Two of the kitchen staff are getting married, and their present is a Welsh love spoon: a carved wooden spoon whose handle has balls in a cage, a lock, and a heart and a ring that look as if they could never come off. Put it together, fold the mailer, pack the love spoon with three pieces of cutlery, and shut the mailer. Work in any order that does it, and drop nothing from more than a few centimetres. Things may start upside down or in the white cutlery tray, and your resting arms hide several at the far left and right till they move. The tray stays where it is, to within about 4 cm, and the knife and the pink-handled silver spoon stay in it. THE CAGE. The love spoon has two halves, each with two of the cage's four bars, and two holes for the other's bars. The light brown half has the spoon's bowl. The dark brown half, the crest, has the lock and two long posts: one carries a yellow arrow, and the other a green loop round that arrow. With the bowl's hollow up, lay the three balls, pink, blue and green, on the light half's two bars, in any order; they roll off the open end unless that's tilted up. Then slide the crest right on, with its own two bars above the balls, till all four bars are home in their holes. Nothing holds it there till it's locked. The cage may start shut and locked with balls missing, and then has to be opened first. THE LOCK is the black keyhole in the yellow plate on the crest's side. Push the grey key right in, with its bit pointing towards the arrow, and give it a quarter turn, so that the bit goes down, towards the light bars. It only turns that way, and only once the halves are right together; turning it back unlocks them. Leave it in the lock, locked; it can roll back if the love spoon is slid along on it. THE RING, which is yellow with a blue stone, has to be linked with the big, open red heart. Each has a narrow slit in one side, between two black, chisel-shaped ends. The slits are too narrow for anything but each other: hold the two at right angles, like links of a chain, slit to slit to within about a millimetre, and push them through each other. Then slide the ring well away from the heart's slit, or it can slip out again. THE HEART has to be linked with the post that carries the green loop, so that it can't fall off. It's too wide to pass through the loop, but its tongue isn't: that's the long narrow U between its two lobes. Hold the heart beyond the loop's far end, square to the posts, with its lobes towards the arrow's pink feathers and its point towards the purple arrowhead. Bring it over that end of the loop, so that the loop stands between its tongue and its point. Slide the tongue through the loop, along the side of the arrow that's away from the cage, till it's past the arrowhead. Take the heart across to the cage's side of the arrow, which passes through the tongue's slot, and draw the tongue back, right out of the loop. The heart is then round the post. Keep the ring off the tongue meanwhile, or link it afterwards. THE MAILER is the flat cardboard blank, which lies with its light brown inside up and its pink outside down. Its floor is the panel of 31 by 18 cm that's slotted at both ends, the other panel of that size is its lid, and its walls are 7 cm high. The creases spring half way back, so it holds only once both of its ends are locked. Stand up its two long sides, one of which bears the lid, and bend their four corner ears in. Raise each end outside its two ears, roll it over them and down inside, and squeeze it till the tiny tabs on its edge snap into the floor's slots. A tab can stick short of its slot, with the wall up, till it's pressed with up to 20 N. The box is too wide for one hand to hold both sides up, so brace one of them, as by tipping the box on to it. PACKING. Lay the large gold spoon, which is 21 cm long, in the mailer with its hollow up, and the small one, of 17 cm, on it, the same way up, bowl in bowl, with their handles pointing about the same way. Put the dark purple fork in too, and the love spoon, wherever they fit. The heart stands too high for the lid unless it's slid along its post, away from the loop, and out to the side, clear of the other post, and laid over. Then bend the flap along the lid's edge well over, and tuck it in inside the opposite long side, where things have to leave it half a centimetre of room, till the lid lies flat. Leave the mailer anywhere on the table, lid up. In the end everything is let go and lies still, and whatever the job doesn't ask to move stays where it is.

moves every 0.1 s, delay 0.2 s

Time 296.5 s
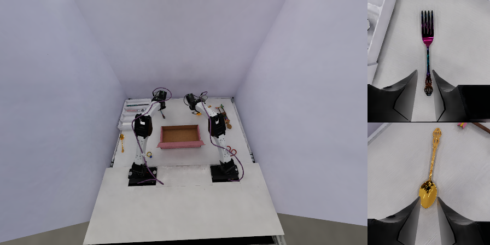C557 R542718431554560560573503432026 L445722434469573560590502544023

R518506500502508493500 L498510513505497500500
R517505502502506494500 L498510512505497500500
R515507503502506495500 L499510511505497500500
R513508502501505495500 L499510511504497500500
R510506504502504496500 L499511510504497500500
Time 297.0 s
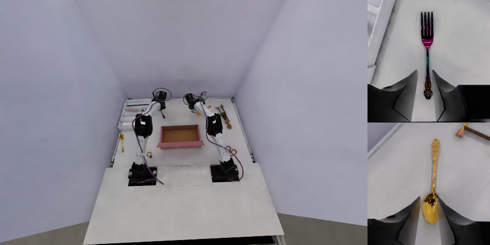C557 R545721435561554558568502426026 L445723435469573561590501544023

R509504504503504496500 L499511509503497501500
R509503505503504496500 L499511509503497501500
R509501504503504497500 L499511509503497501500
R508499503503503497500 L499511509503497501500
R508498500503503497500 L499511509503497500500
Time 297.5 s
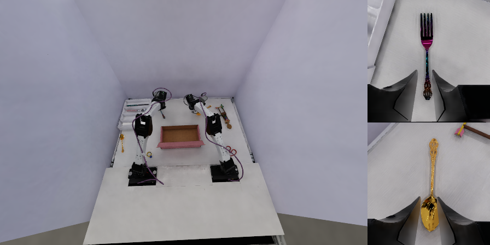C557 R547724437563554556566501425026 L445723435469573561590501544023

R506497500503503497500 L499511508503497500500
R506498498502503497500 L500506506503498500500
R507498497501503496500 L500501506503498500500
R507498496501503496500 L500501505503498499500
R507498496501503496500 L500501504
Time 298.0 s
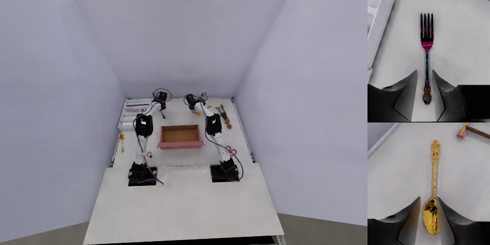C557 R547725438563553557566503425026 L444725437467572561589502546023

R507499496501503496500 L501502504
R507499497501503496500 L501502504
R507499497501503496500 L501502504
R506499496501502497500 L500502503
R506499496501502497500 L501502503
R506499496500502497500 L501502503
R506497496500502497500 L501502503
R506496497501503497500 L500502503
R506496497501503497500 L500502503
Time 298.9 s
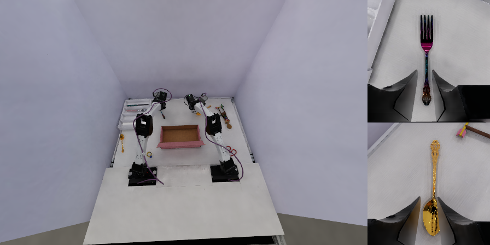C557 R547725438563553557566503425026 L444725437467572562589501546023

R506496497501502497500 L500502503
R506496497501502497500 L500502503
R506496496500502497500 L500502503
R506496496501503497500 L500502502
R506496496500503497500 L500503501
R506496496500502497500 L500504500
R506496496500502497500 L499504499
R507498496500502496500 L499505499
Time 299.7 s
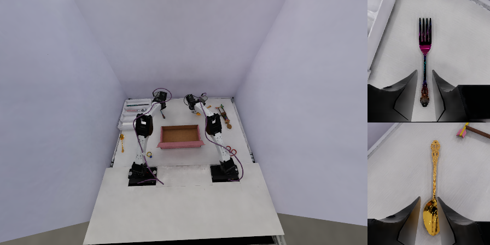C557 R547725438563552557566503425026 L445724438467570563588499547023

R507498496500502496500 L499505498
R511507499501503496500 L498513502499501502500
R515515501502503495500 L496521505
R517520502502503495500 L495526506500501503500
R519521502502503494500 L495526505499501503500
R516515504503503495500 L495521503499502503500
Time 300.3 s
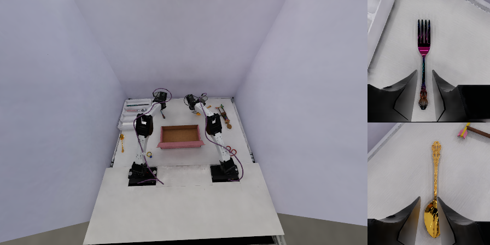C557 R548727439563552557565504424026 L445726439467570564588499547023

R513512503503502495500 L496517501499502503500
R511512501502502495500 L496516500498502503500
R510512499501502495500 L496516498498502503500
R510511499500502495500 L495519497497502503500
R511512499500503495500 L495519497497502503500
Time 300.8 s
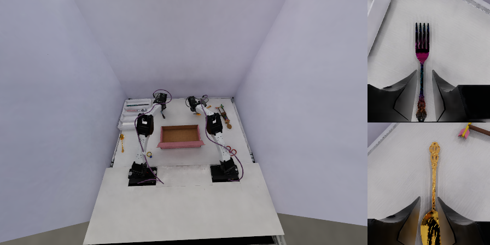C557 R551732441564550558565505424026 L444730442467568565588498547023

R513514498499503495500 L495519497496502503500
R512514497499503495500 L496519496496502503500
R510509496499502496500 L496517495496502503500
R509509495498502496500 L497513495496502503500
R508509494498502496500 L498510495497502502500
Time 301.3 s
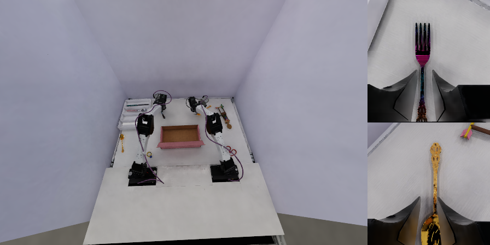C557 R552733443565548559565506424026 L443733443466568565588498547023

R508509493498502496500 L498510495497502502500
R508509493498502496500 L498510495497502502500
R508509493498502496500 L497510494496502502500
R507509493497502496500 L497510494496502503500
R507509493497502496500 L497510494496502503500
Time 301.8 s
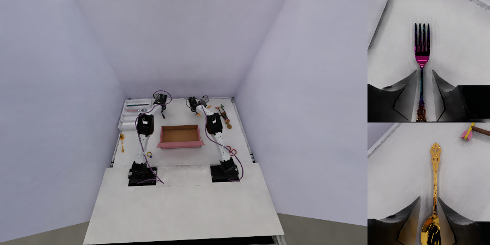C557 R552733443565548559565506424026 L443734443466567566588498547023

R507509493497502497500 L498510494496502502500
R507509493497502497500 L498510494496502502500
R507509493497502497500 L498510494496502502500
R507509493497502497500 L498510494496501502500
R507509493497502497500 L498510494496502502500
R506509493497501497500 L498510494496502502500
R505508493497501498500 L498510494496502502500
R503504496 L498510494496502502500
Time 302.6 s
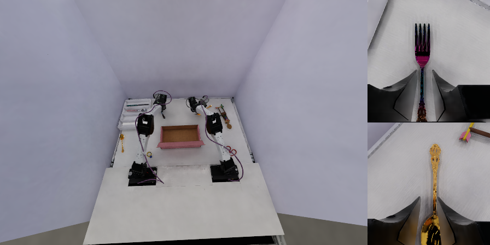C557 R553734443566547559564505423026 L443734443466567566588498547023

R500496500 L498510494496502502500
R499494501 L498510494496501502500
R499494501 L498509494497501502500
R499494501 L499508495497501501500
R499494501 L499506495
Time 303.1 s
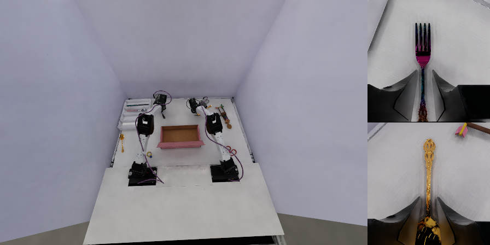C557 R555737441567548557564502423026 L443734443466568565589500546023

R499494501 L500503497
R499494501 L500502497
R499494501 L500502497
R499494501 L500503497
R498494501 L500503497
R498494501 L500502497
R498494501 L500502497
R498494501 L500502497
R498494501 L500503497
R498494501 L500503497
R498494501 L500502497
R498494501 L500502497
R498494501 L500502497
R498495501 L500502497
R498495501 L500502497
R498495501 L500502498
R498495501
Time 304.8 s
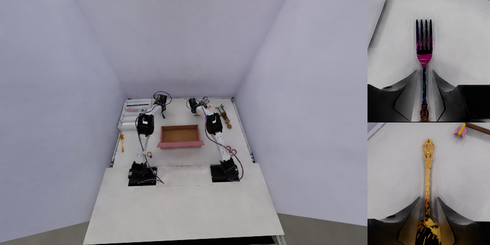C557 R555737441568547556563501423026 L442736442466569564589501546023

R498495501
R498495501
R499495501501500500475 L500500499500500500477
R499495502501500500475 L500500499500500500477
R500495502501500500485 L500500499500500500486
R499496502 L501499500500500500495
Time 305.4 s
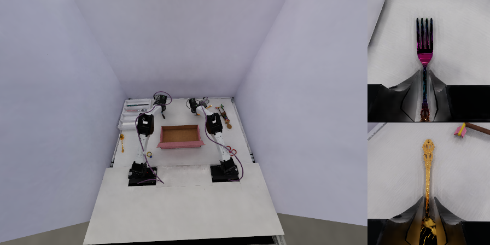C557 R555737441568547556563502423011 L442736442466569564589502546010

R500495502 L501499500500500500495
R499495502 L500499500500500500495
R499496502
R499495502
R499495502
R500495502
R500495502
R499496502
R499496502
R499495502
R500495502
R499495502
R499495502
R499495502
R499495502
R499495502
R499495502
R499496502
R500496502
R500496502
R499496502
R499496502
R499496502
R500496502
R499496502
R499496502
R499496502
R500478502 L500482499
R499460501 L500465498
R497450494501492500496 L502460490500508501495
R495443486501484500496 L504456485502516501495
R493448480501477500496 L506457482505523501495
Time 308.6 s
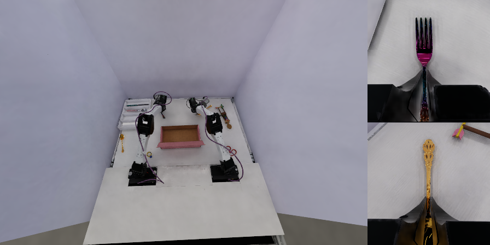C557 R555735440568548556563500423006 L442736440466571562589504545005

R485454486504472503496 L508457485508526500495
R477465492505469504496 L510460492511528499495
R473477491503467503496 L513465493512529499495
R469479489502465502496 L514468492512530499495
R465474488503464502496 L515467492512531499495
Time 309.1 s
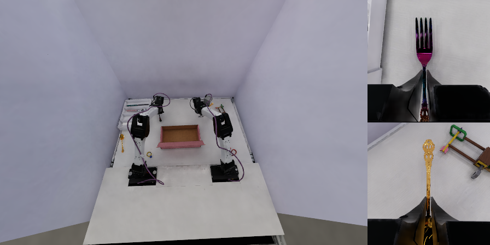C557 R557719429556547568578496438006 L442730428479574564597508522005

R461466486504464502496 L515465493512531499495
R459460485505464502496 L515464493512532498495
R457459483504464502496 L515465492512531498495
R458462480503465501496 L515467489512531499495
R464474486502471501496 L515471495511524498495
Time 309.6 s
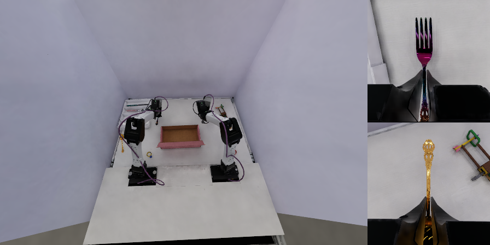C557 R551711420531549581594494467006 L443726418500574568599509490005

R464477483501472500496 L515472494511524498495
R463478480500471499496 L515473494510525498495
R467484480499475499496 L513476493509522498495
R465479476499473500496 L512474491509523498495
R464478474499472499496 L513475487509524499495
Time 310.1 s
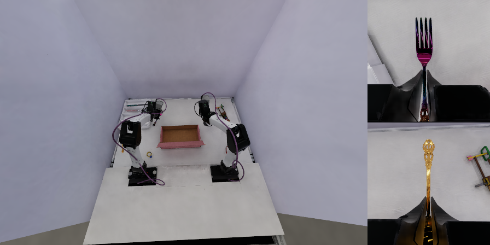C557 R543699413509548587600492494006 L445723412518572567593509464005

R468486477498475499496 L512479487507521499495
R465485473497472499496 L512480483506523499495
R463485471497470499496 L513481481506526499495
R468490476497474499496 L512484483505522498495
R465486475498472500496 L512483480505524499495
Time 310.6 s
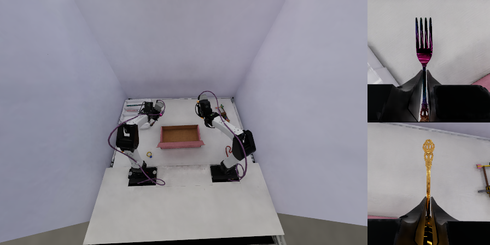C557 R536690405490549587598490517006 L446719407532570564583512445005

R462484473499470500496 L513482478505526499495
R459484471499467500496 L513482472504529499495
R456482469500464501496 L513482469504531499495
R456483470501463502496 L513485473504527498495
R457487471501463503496 L514487478503522498495
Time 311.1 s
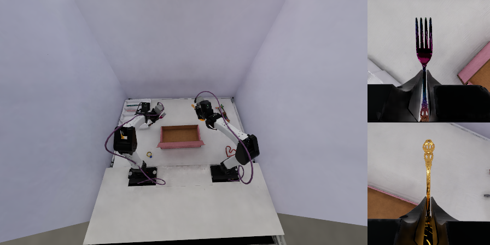C557 R529688395471555578590487542006 L447716400546570554566515426005

R458493473502462504496 L513488483503518497495
R459498473502462504496 L512488485503516497495
R461505474502461505496 L511485488504515496495
R464514473502461505496 L511483489504514496495
R467524473502461505496 L511482490505513496495
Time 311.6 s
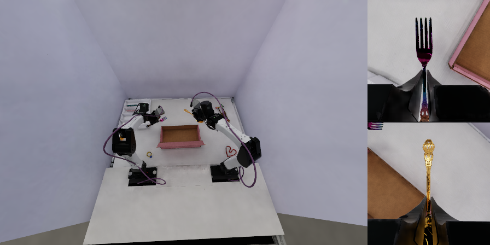C557 R520687386447557563571488570006 L448715392554572543549515414005

R468529475503461505496 L511481491505513496495
R470532481505462507496 L511479492505513495495
R471536486505462508496 L511479492505513495495
R473542487505463508496 L510479493505513495495
R474544487505463508496 L511477495506513495495
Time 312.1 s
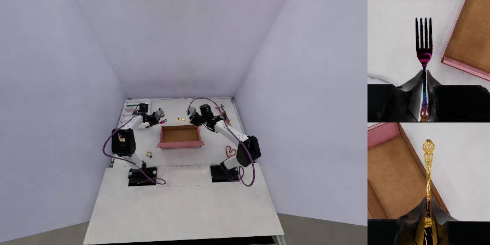C557 R513697377429558539541489591006 L449716388558573535538514409005

R478530488505470509496 L511476498506511495495
R479529489506471510496 L511476498506510494495
R480531489506472510496 L511477498506510494495
R482531490505473510496 L510478498506509494495
R484537489503476509496 L510477498506509494495
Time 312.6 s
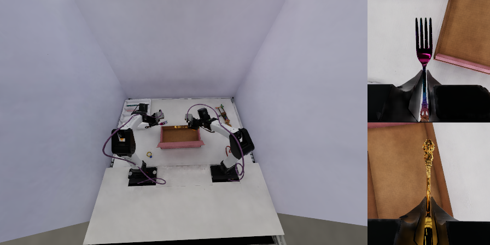C557 R509712375420557518513488598006 L449715385561574529529514405005

R487534489503480509496 L511477498506509494495
R487529490503482510496 L511477499506509494495
R489521490502485510496 L511477500505508494495
R490517491501488510496 L510478499505507494495
R491514491501491510496 L510479499505507494495
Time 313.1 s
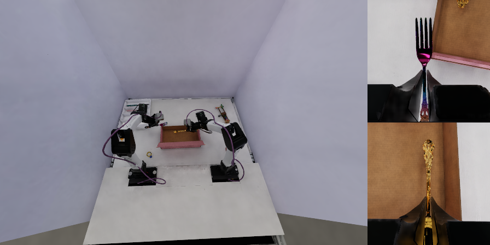C557 R507725374418557505495485599006 L450714382562574525521514403005

R491514491500492509496 L510480499505507494495
R491514490499492509496 L510480499505506494495
R492512491499492508496 L510479500505506494495
R492508490499492508496 L510479502505505494495
R492508489498493508496 L510479503505504493495
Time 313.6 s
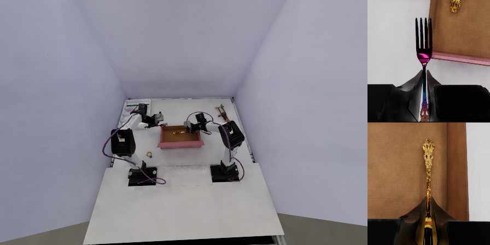C557 R506731374417556504493483598006 L450714381563574522516515402005

R492510489498493508496 L510479504505503493495
R493512488497493508496 L510480504504503493495
R493511488497493508496 L510480504504502493495
R493507487497493508496 L510480504504502493495
R493505488497493508496 L510482504504502493495
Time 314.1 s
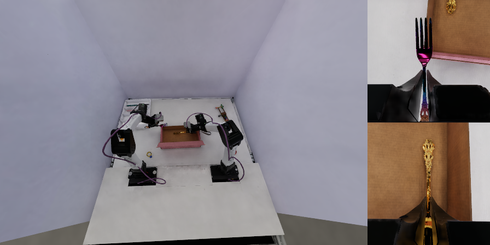C557 R506733375417555504492482598006 L450713380563574521515515402005

R494505487497493507496 L510482504504502493495
R494505487496493507496 L510482504504502493495
R494504487496493507496 L510482504504502493495
R494504487496493507496 L510482504504502493495
R494505487496493507496 L509483504504502494495
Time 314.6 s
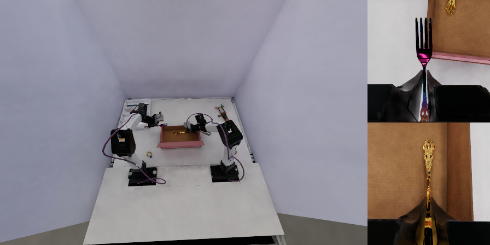C557 R506733375417555504492481598006 L450713380564574521514515402005

R494505487496493507496 L507486502503502495495
R494504487496493507496 L504492501502501497495
R493504487496493507496 L503497500
R494504487496493507496 L501499499
R494505487496493507496 L501499500
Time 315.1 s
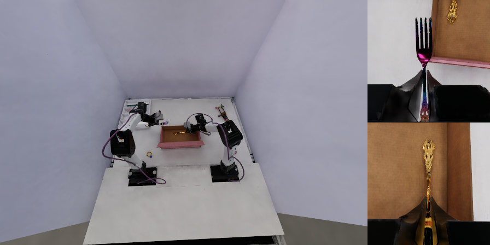C557 R506733375417555504492481598006 L452709382568570522514518403005

R494505487496493507496
R494504487496493507496
R494504487496493507496
R494504487496493507496
R494504487496493507496
R493504487496493507496
R494504488497494507496
R495503489497495506496
R496502489497495505496
R497501490497496504496
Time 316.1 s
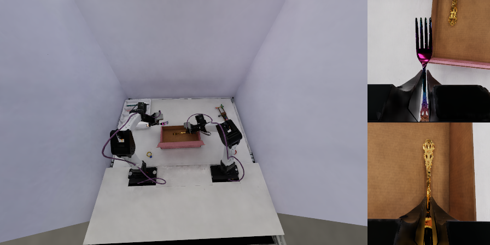C557 R505734374415553502491481598006 L452709381568570522514518403005

R497501490497496504496
R497501490497496504496
R497501490497496504496
R497501490497496504520
R497501490497496504520
R497501490497496504518
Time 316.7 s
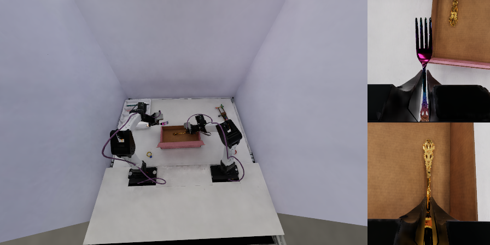C557 R505734374415552502491481598007 L452709381568570522514518403005

R497501492497496503500
R498500495498497502500
R499499498
R499498499
hold
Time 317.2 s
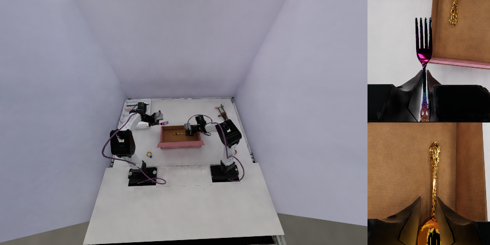C557 R504735372414550498488483598025 L452709381568570522514518403005

hold
hold
hold
hold
hold
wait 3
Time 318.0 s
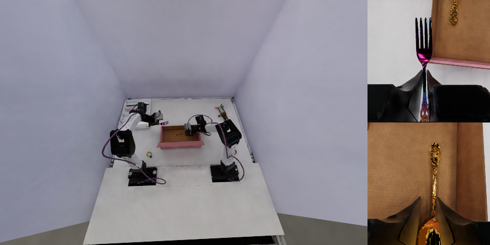C557 R504735371413550497487484598025 L452709381568570522514518403005

R500498502
R500498502
R499498502
R499498502
R499498502
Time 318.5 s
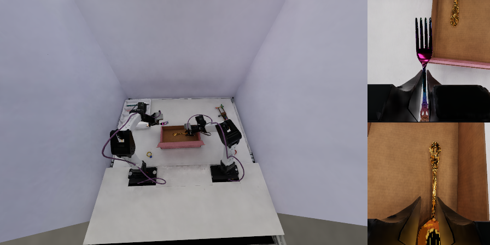C557 R504735371413550496487485598025 L452709381568570522514518403005

R509482502 L518486497502502501495
R519465502 L536472495504503503495
R525456500500504500500 L549475494505504503495
R525450499501507501500 L553484494505503503495
R522453495500508501500 L546501496504500503495
R521467490496511499500 L537521501503497503495
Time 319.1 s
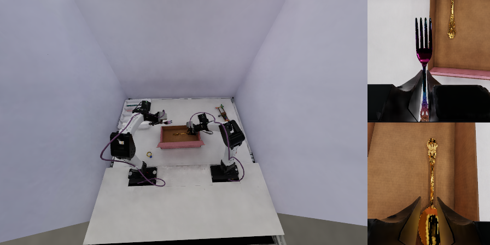C557 R510729372414551498490487599025 L463702380570569521507523403005

R523480485491514498500 L531534501503496503495
R523487483489516497500 L530542501503496502495
R519494488491514496500 L521532504503496502495
R520493492493515496505 L519533507504496501495
R522494493493517495505 L518539508503496501495
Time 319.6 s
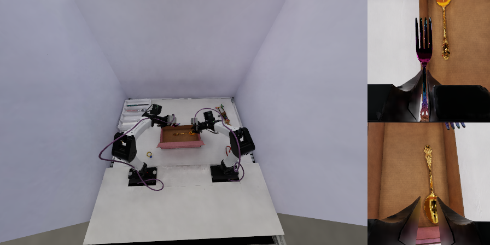C557 R517716369413549506501490599025 L478707377570568521503527404005

R526493491492519495500 L521552505502496501495
R521494494494516495500 L517547503500497502495
R524492493493518495500 L512537504501497501495
R528493490491522494500 L506526507502496501495
R535492486488526494500 L505526506502496501495
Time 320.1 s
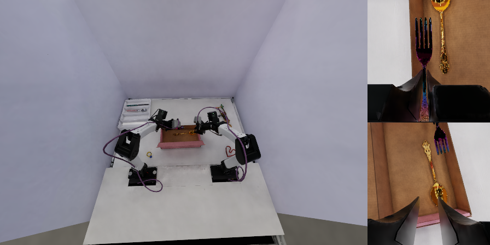C557 R522711367416552515515496599029 L485718377571567522502530405005

R538489485488529494500 L503531503500496502495
R539491486488529494505 L503535500499496502495
R540496485486530493506 L504534499498497502495
R540500484485530493506 L503531499499497502495
R540501483484530493500 L502529500499497503495
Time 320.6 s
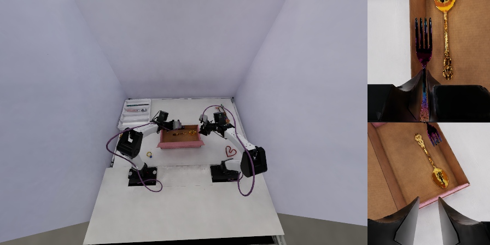C557 R533704363423557530540505591032 L487722378571565525504533406005

R540501483485530494500 L500528499499497503495
R540500484486531494500 L499528499498497503495
R540499485487531493500 L499529498498497503495
R540497486487530493500 L499529497498497503495
R540497487488530493500 L498527497498497503495
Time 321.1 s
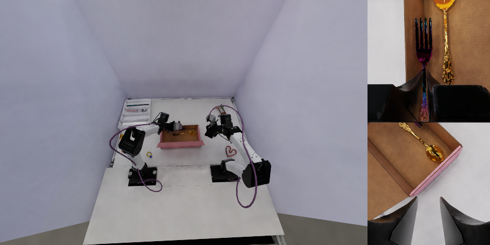C557 R545702357438566542566517573036 L487727379572565526504533406005

R541495489489530493500 L498525497498497503495
R540496488490530493500 L498523497498497503495
R541497487490530493500 L498524496498497503495
R541498487490530493500 L498524496497497503495
R541499487490529493500 L498525496497497503495
